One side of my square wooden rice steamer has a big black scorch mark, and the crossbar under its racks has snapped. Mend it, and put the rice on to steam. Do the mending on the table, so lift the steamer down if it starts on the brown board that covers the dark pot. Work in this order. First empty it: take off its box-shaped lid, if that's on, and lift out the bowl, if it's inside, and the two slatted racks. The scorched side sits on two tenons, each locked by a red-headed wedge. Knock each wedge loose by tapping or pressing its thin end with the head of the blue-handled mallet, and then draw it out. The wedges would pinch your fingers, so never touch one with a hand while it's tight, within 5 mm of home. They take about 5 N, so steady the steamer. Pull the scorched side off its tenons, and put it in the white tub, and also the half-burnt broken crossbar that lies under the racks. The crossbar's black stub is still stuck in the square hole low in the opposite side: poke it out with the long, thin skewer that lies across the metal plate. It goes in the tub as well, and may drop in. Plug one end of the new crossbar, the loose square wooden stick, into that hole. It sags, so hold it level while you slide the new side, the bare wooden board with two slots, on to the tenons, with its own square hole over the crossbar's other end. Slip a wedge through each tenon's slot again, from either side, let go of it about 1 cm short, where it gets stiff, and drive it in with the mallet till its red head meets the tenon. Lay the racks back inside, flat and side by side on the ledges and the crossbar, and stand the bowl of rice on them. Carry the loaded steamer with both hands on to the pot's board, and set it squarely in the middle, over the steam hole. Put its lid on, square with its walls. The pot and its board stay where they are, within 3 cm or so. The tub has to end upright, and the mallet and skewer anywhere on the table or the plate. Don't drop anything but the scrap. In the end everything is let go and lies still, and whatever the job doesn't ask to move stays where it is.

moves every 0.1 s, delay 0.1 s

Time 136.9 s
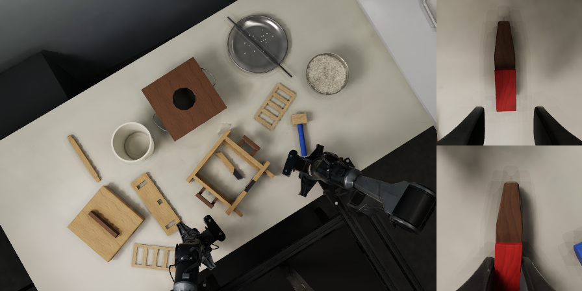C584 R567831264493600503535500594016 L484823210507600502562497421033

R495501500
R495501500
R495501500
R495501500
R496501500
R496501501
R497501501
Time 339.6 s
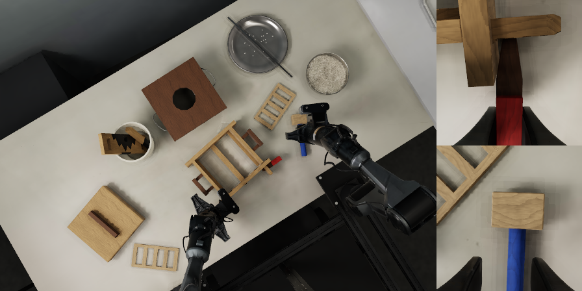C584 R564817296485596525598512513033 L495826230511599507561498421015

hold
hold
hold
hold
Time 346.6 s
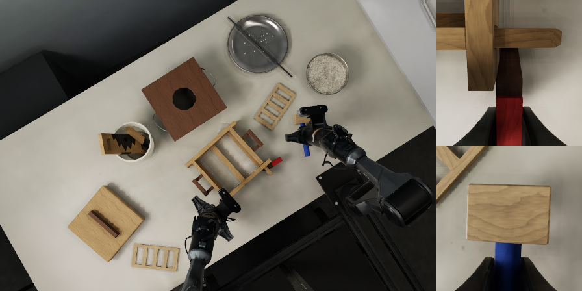C584 R565824296486596525598511513017 L496826230510599508567499426015

R498498501
R498498501
R498498501
R499498501
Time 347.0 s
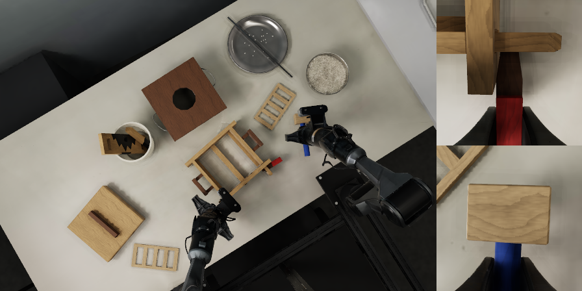C584 R565824296485596525598512513017 L497826231510599509567499426015

hold
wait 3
L501500501
L504500503
L505500505
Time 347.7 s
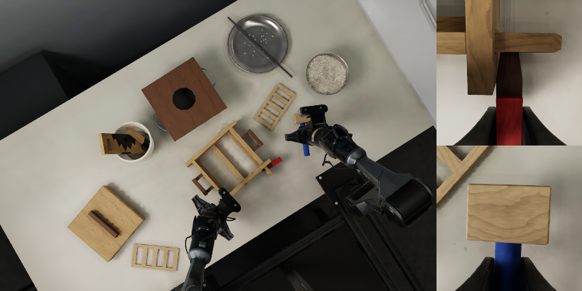C584 R565823296485596525598512513016 L497826231510599509567499426015

L506499506
L506499505
L507499505
L504499503
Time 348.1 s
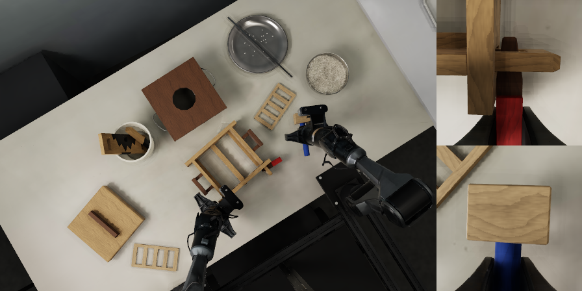C584 R565823296485596525598512513016 L499826233511599509568499426015

L502500501
hold
hold
R498497489498493498490 L500499500499501500519
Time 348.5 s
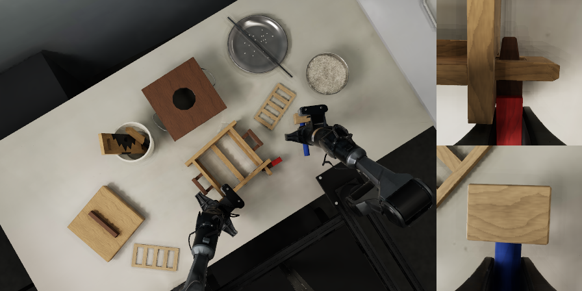C584 R565823296485596525598512513016 L499826234511599509568499427015

R495495479497486498490 L500499500499501500519
R494493471496480497490 L500500499499501500514
R494494467495478497490 L499501497
R496496468494479497490 L495487493
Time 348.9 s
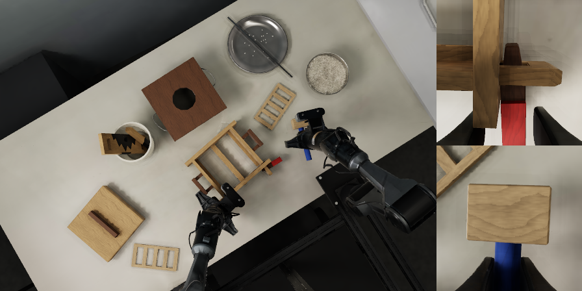C584 R564821291483596521596511526016 L500825235511599510568500427033

R498497470494480498490 L491473490498499500500
R498498474495484498490 L490467488
R499498473495483499490 L489471492498491500500
R499498470494481499490 L488477496496484500500
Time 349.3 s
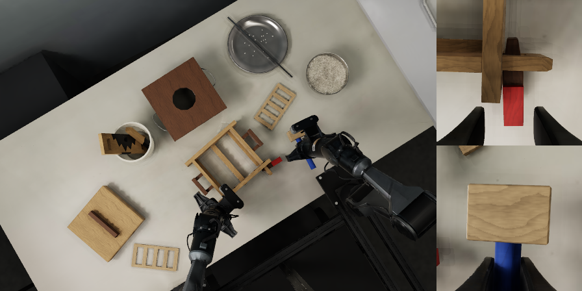C584 R562818283481597512589512545016 L499818234512599510569499428033

R499503469494479499490 L489482499496478500500
R499508469493480498490 L490485501496477500500
R498520479495486498490 L491487502496476500500
R497530489497493499490 L491488502496476499500
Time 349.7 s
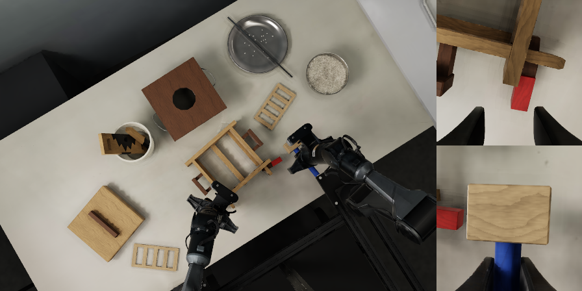C584 R561818275479598503577515562016 L496813235510599510584497446033

R498525495498497499490 L491490503496476499500
R499515498 L490492503495476499500
R500507498 L490495505495476500500
R502506497 L489497505495476500500
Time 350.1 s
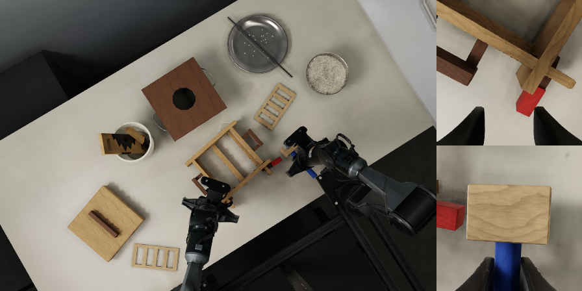C584 R560824274479598500575516564016 L495809238509599511596495471033

R502506496 L489499506495476500500
R502506496 L488499506495476500500
R502506496 L488500507495476500500
R502506496 L488500507495476500500
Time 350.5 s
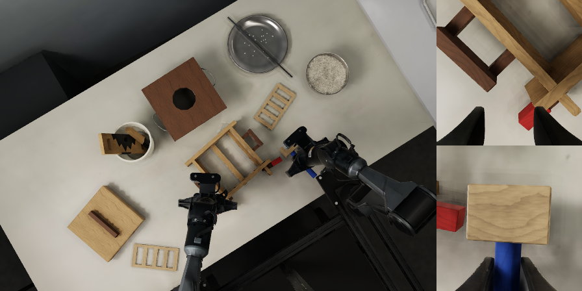C584 R560824274479598501575516565016 L492808242507599511600494498033

R502505496 L488500506495476500500
R503505496 L488499506495476500500
R503505496 L488499506495476500500
R502505496 L488500505495476500500
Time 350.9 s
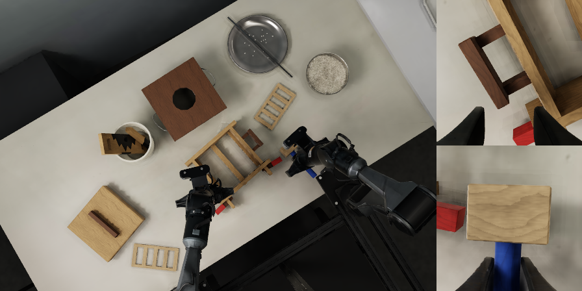C584 R560824274479598500575516565016 L490808247505599510596493526033

R502506496 L491500501496484500500
R502506496 L491500500496486500500
R502505496 L491500501496486500500
R502505496 L491500502496485500500
